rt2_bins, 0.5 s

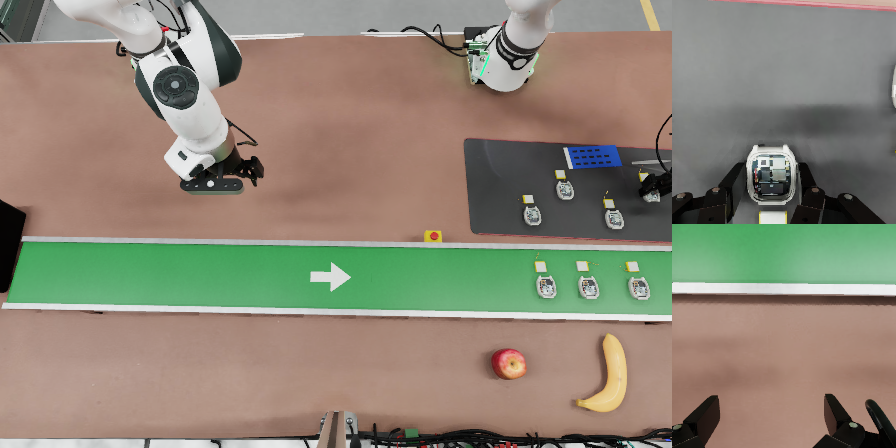R 453 -226 202, 0 0 -100, 1 -100 0, 89. L 402 889 17, 0 0 -100, 1 -100 0, 48. Camera 859 22 1055, -33 -1 -94, 0 100 -2

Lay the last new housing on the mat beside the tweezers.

0 128 128 128 128 128 128 0 128 126 150 128 128 128 90
